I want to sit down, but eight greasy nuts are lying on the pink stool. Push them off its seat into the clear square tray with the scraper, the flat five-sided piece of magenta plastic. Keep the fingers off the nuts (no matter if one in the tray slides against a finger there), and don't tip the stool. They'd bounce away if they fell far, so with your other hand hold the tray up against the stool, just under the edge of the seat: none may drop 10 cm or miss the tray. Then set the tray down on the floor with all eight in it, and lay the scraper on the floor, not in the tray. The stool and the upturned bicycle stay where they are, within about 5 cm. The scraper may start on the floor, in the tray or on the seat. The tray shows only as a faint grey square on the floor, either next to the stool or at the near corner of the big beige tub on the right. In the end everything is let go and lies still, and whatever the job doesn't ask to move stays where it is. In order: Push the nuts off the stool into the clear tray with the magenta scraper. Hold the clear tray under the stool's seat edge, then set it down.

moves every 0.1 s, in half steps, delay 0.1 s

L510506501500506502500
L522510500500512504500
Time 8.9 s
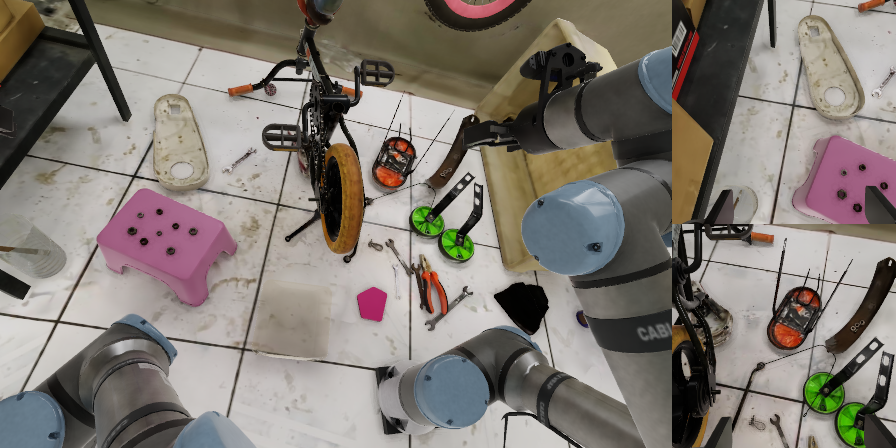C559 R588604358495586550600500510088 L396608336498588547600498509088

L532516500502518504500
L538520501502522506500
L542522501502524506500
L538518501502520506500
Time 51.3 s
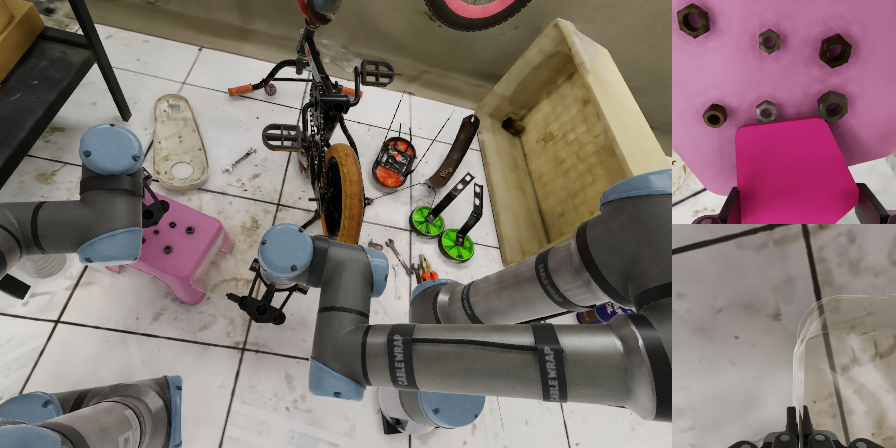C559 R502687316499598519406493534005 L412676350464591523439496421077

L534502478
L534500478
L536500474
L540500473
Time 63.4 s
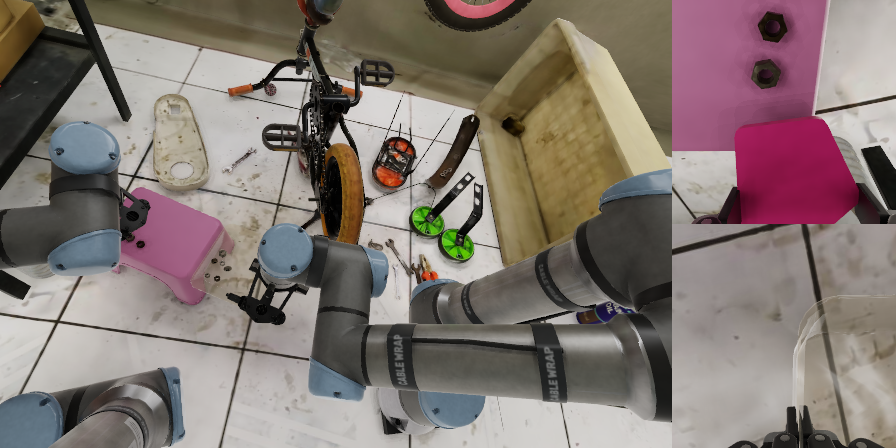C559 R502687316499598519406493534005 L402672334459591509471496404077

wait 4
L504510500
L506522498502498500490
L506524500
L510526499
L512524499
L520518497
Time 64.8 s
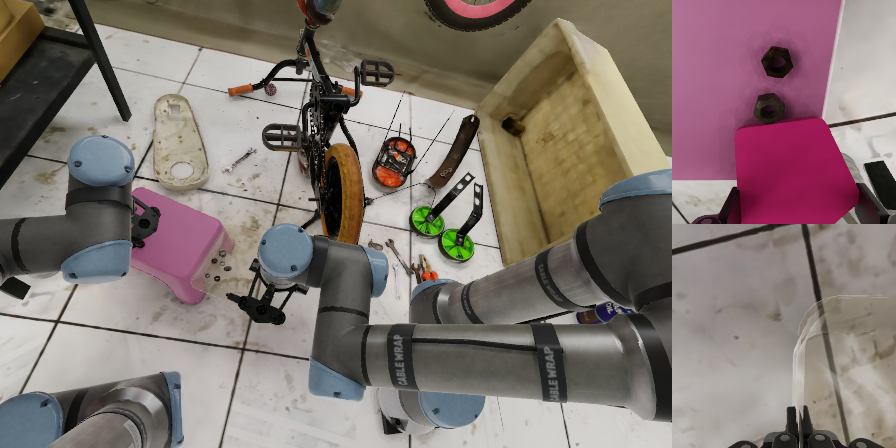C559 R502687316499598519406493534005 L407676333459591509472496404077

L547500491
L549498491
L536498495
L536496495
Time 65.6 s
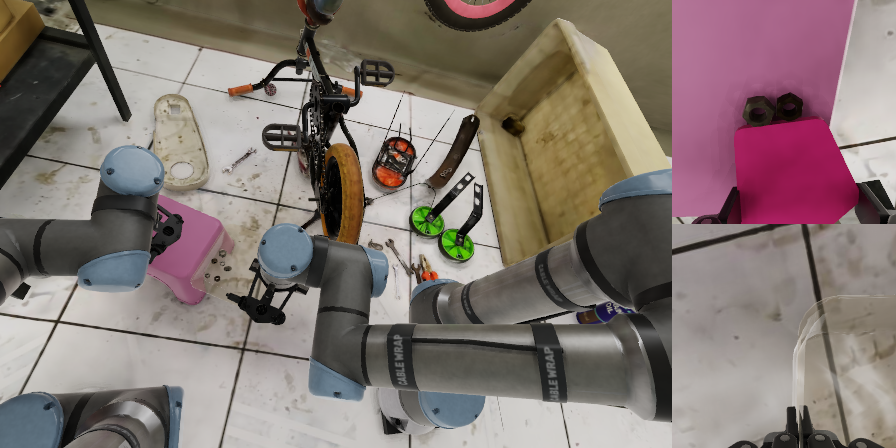C559 R502687316499598519406493534005 L417677331459591509472496404077

L547496493
L549496493
L536496497
L538498497
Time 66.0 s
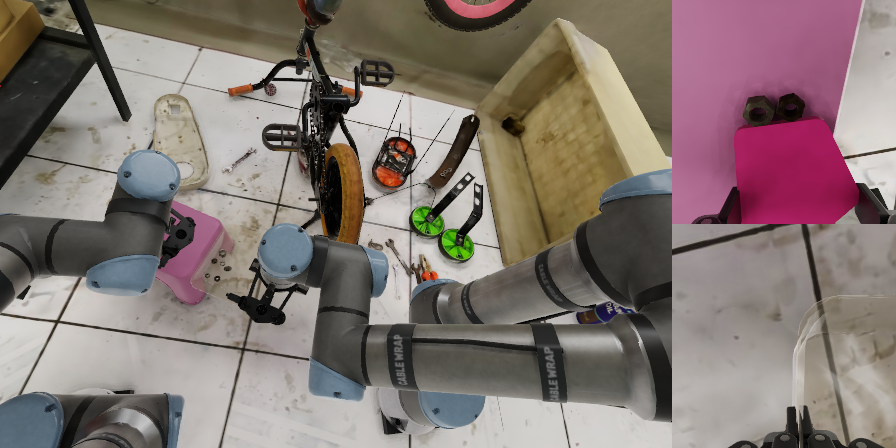C559 R502687316499598519406493534005 L423677330459591509472496404077

L538498495
L542498495
L545498493
L547496493
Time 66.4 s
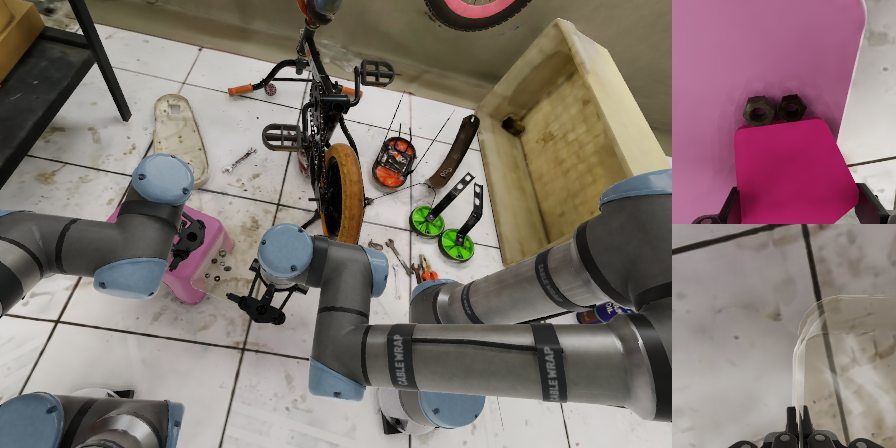C559 R502687316499598519406493534005 L427677329459591509472496404077

L549496493
L549496493
L538496497
L538498497
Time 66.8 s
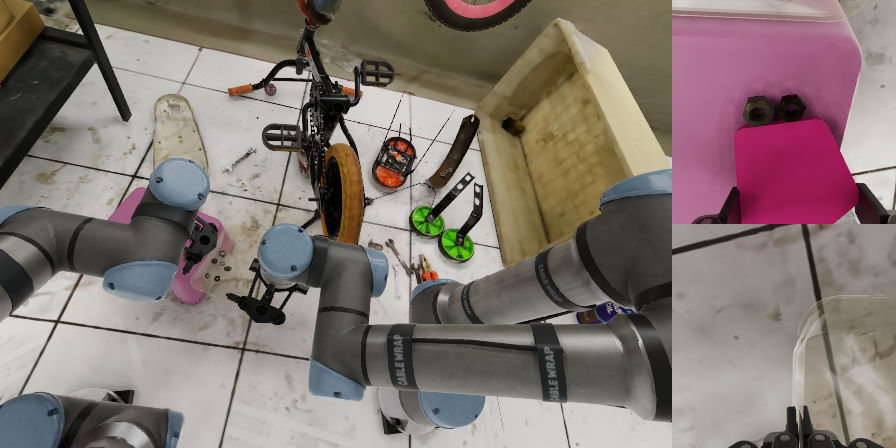C559 R502687316499598519406493534005 L433677328459591509472496404077

L538498495
L542498495
L545498493
L547496493
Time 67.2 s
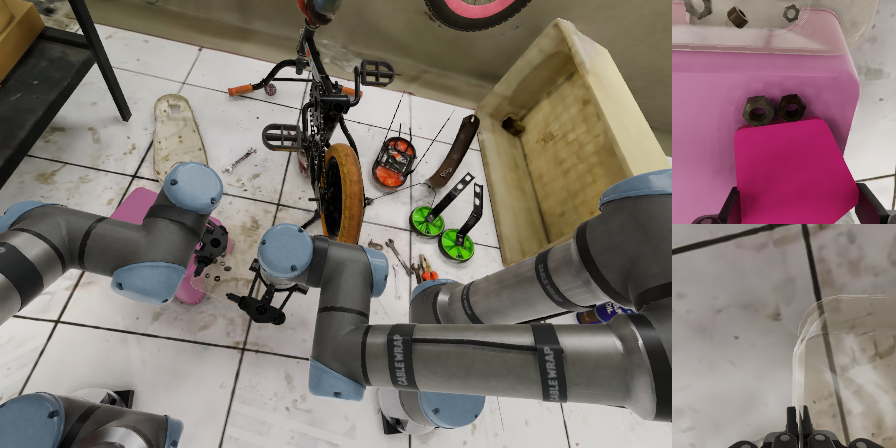C559 R502687316499598519406493534005 L438677327459591509472496404077

L549496493
L549496493
L538496495
L522482498
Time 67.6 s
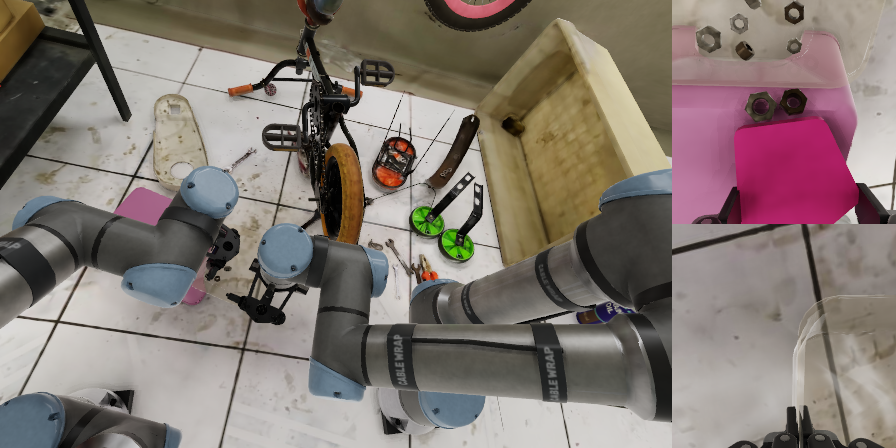C559 R502687316499598519406493534005 L443677326459591509472496404077

L508468501
L485422507
L467380510
L467392510
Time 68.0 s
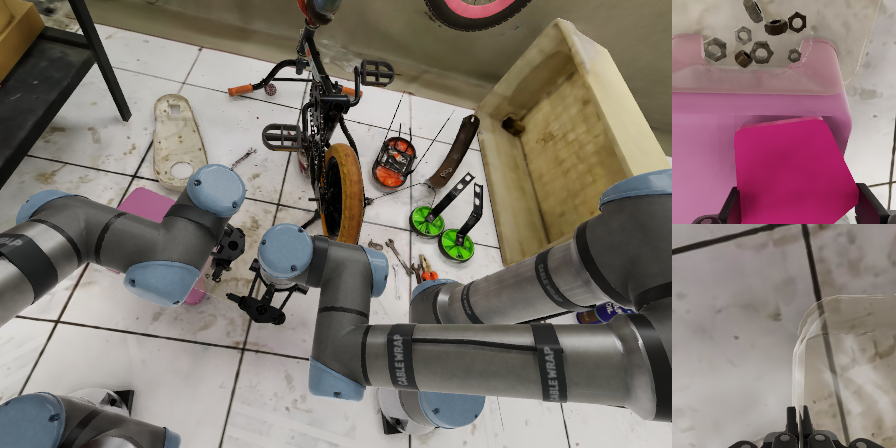C559 R502687316499598519406493534005 L445673326459591509472496404077

L474416506
L484448505
L492472503
L496484504
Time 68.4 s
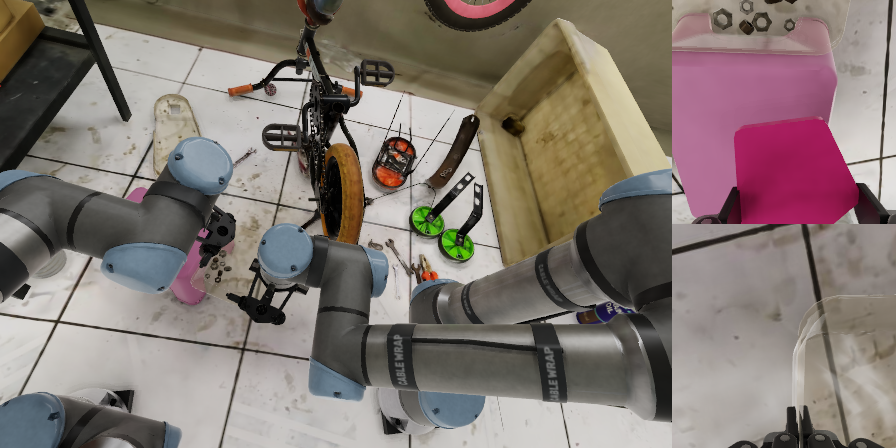C559 R502687316499598519406493534005 L441662327459591509472496404077

L498492502
L498494502
hold
hold
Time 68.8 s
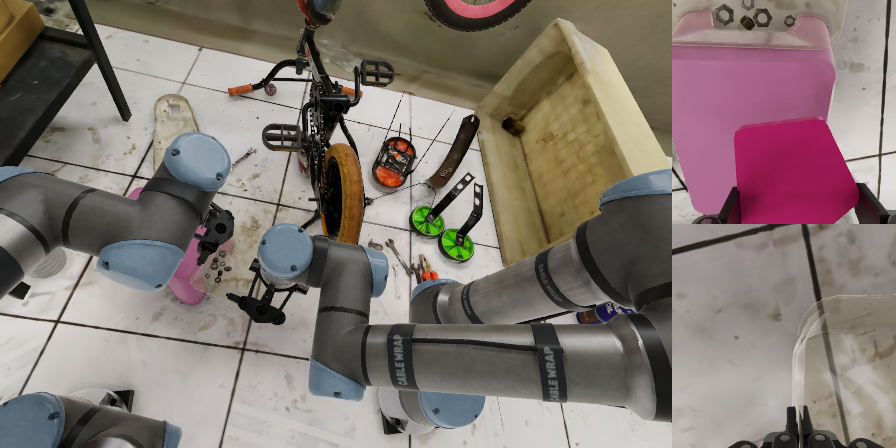C559 R502687316499598519406493534005 L441661327459591509472496404077

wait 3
R506512502500498500495
R522538506500488502495
R547574511500474506495
R577602513499462508495
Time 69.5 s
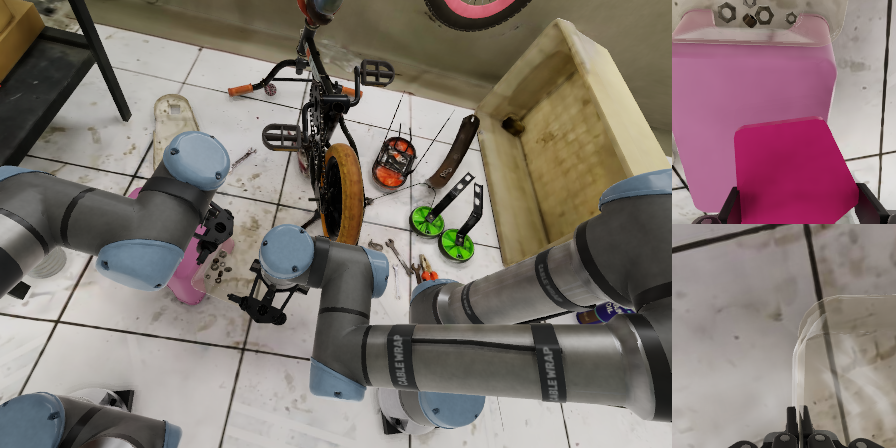C559 R503689316499598519406492533005 L441660327459591509472497404077

R601616513501454510495
R610612510501452510495
R598590507503460508495
R572560503502472506495
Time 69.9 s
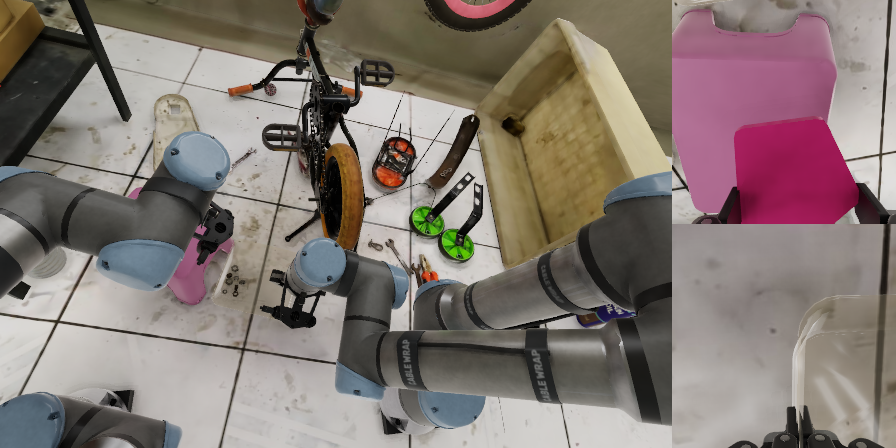C559 R513702318492598518402489516005 L441661327459591509472496404077

R546534501502482502495
R524518500502492502495
R512508501
R506504500
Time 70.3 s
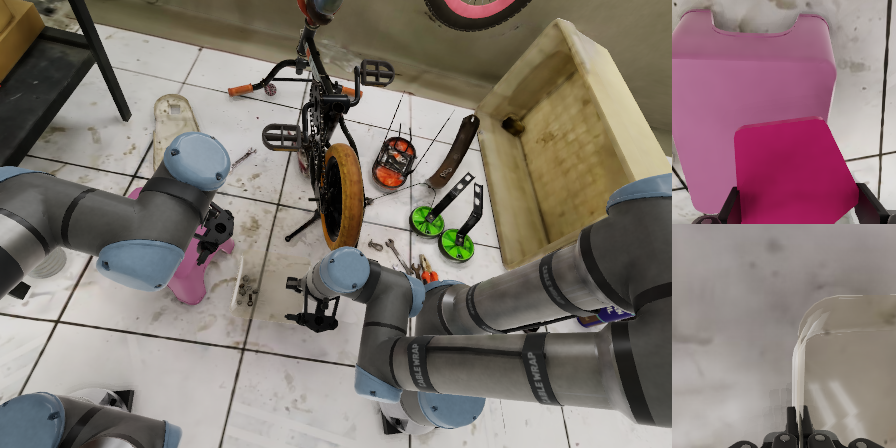C559 R520707318488598518401487507005 L441661327459591509472496404077

R504502500
hold
hold
hold
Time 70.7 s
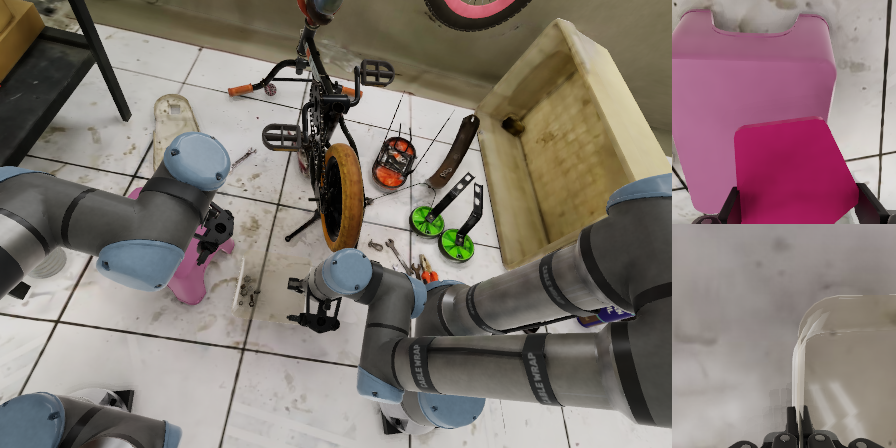C559 R521708318488598518401486506005 L441661327459591509472496404077

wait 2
L512510495500502498490
L548538477500508494490
L598580445499518486490
L647626400498528478490
L687666347494540472490
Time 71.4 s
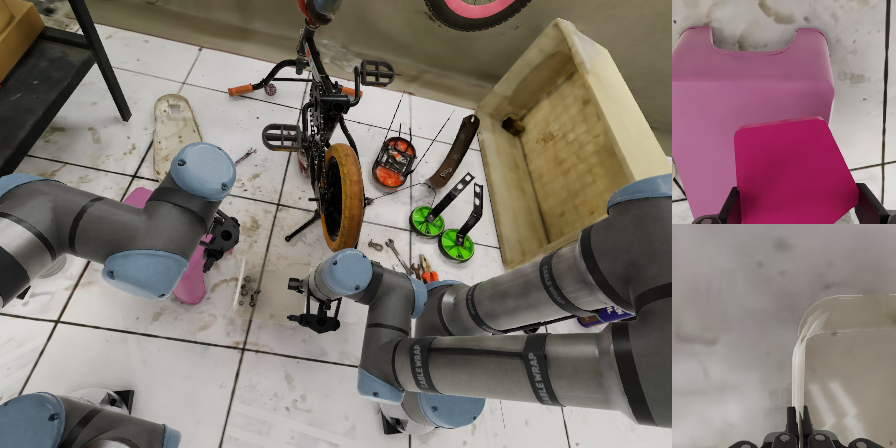C559 R521708318488598519401487507005 L446665324461592510468497405077

L654638364496534476490
L657656319492538473490
L608612359493528479490
L610632311490534477490
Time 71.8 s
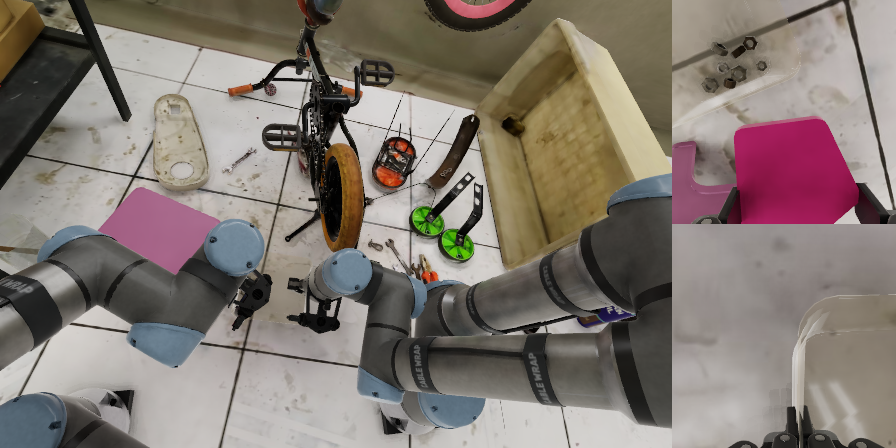C559 R521708318488598519401486507005 L466683307473595513454499411077

L599642268486540475490
L574616305487532479490
L556618277485536479490
L532610276483536481490
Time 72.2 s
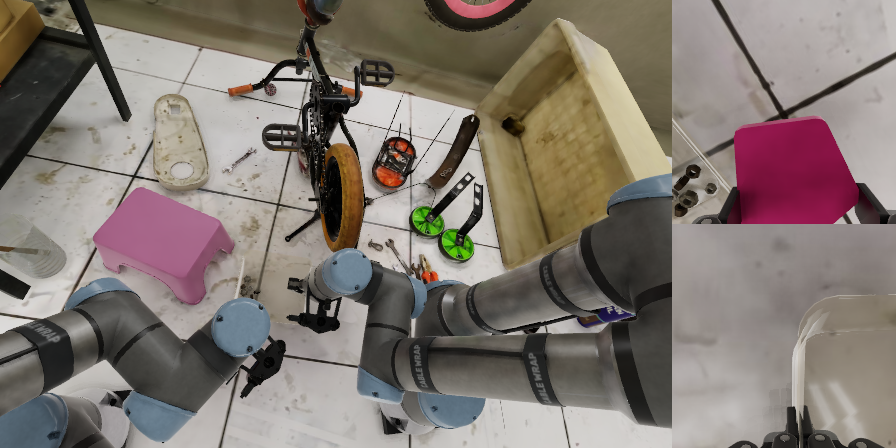C559 R521708318488598519401486507005 L479698284484598512442500419077

L513600282483534481490
L501578320485528485490
L495552375489518489490
L493530425494512494490
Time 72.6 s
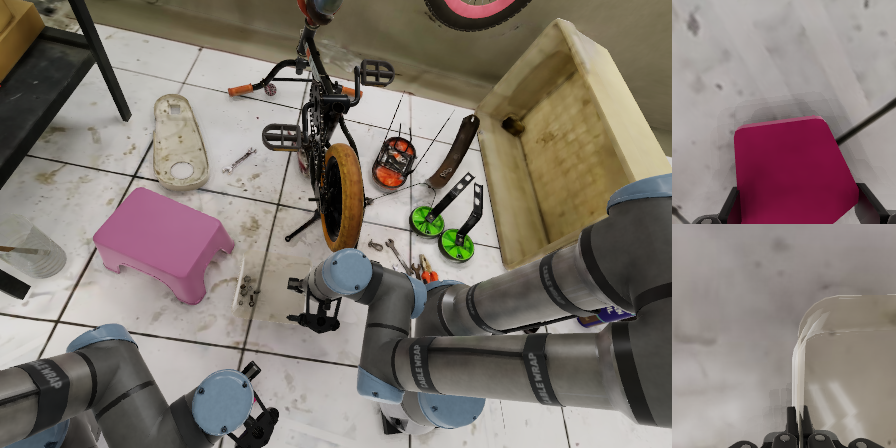C559 R521708318488597519401486507005 L482710259493600507431500427077

L495516462496506498490
L497508482
L499504492
L500502496
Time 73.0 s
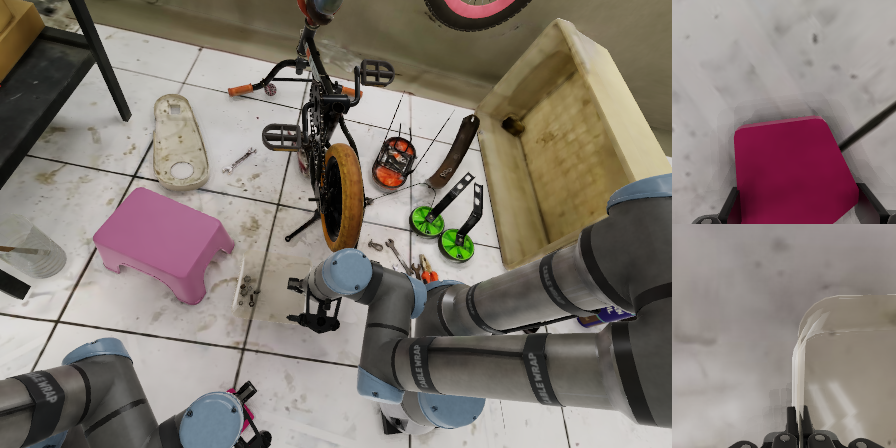C559 R521708318488597519401486507005 L481713252495600505429500430077

hold
hold
hold
hold
R500500500500500500540 L500500502500500500514
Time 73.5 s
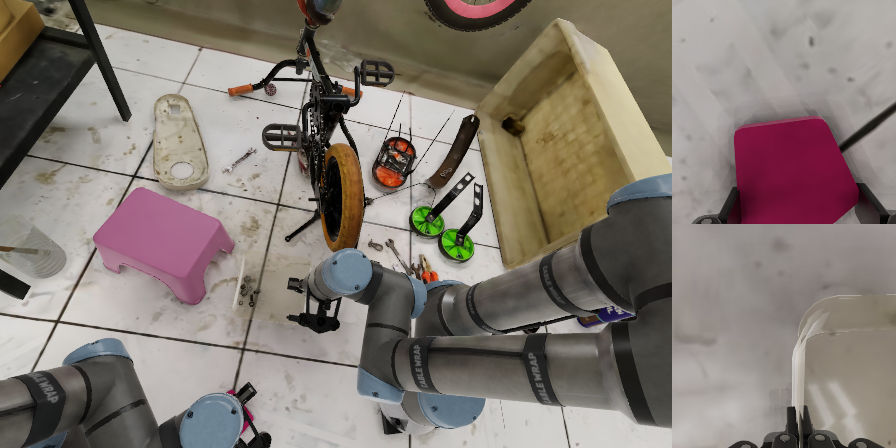C559 R521708318488598519401486507005 L481713252495600505429500430077

R500500500500500500540 L500498502500500500511
R500500500500500500540 L500498502500500500511
R500500500500500500540 L500498502500500500511
R505460492500500500540 L502458498500500500510
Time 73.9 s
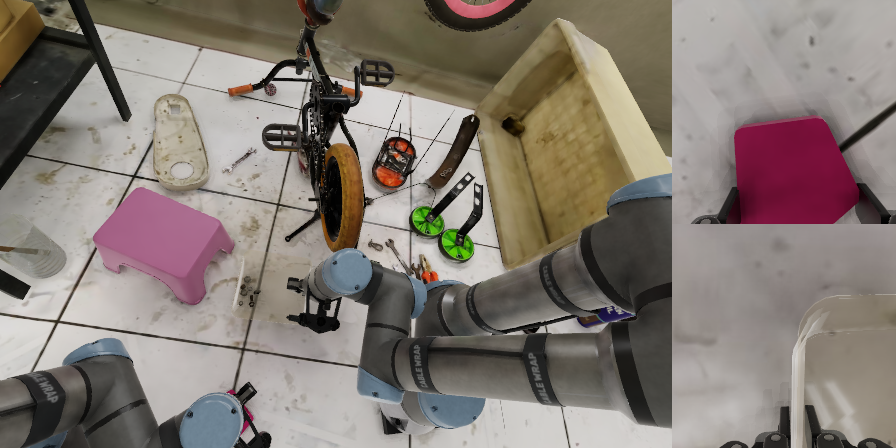C559 R521708318488598519401486506022 L481713252495600505429500430083

R509420487500500500540 L504418496
R507378486500500500540 L506376496
R505346490500500500540 L504346496
R504374494500500500537 L500374496
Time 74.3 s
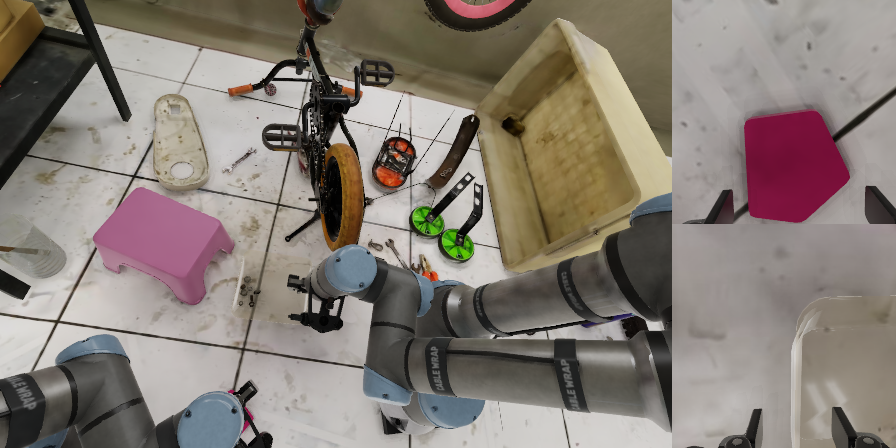C559 R521700317488598518401487506057 L481705252495600505429500430088

R504408496500500500524 L498410496
R502446498500500500509 L498446496
R500472498 L498472498
R500486500 L500486498
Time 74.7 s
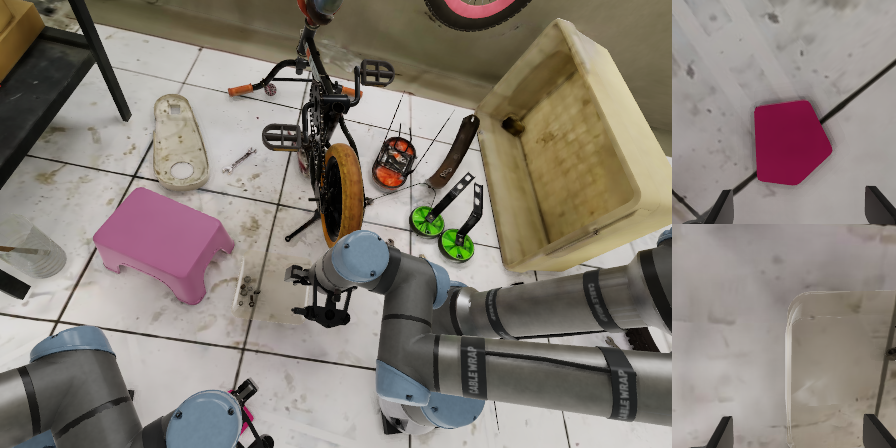C559 R522688316488598518401487506087 L481693251495600505429500430088

R498492500 L500494500
R498496500
hold
hold
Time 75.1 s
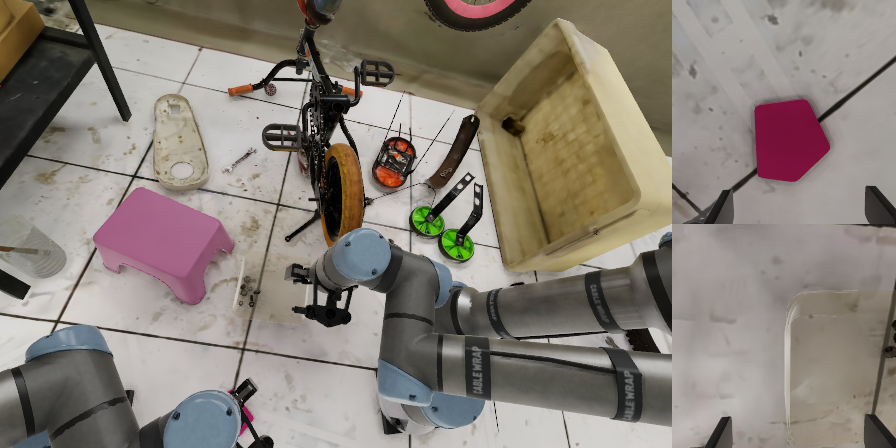C559 R522686316488598518401487506088 L481692251495600505429500430088

hold
hold
hold
hold
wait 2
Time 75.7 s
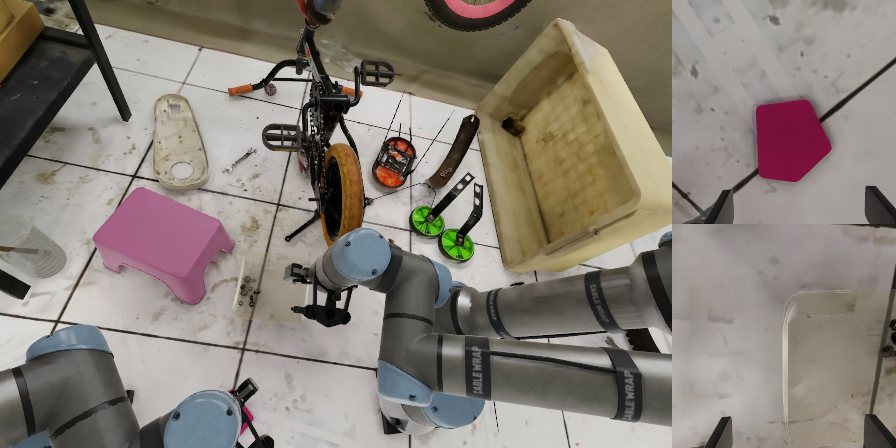C559 R521686316488598518401487506088 L481692252495600505429500430088

hold
hold
hold
hold
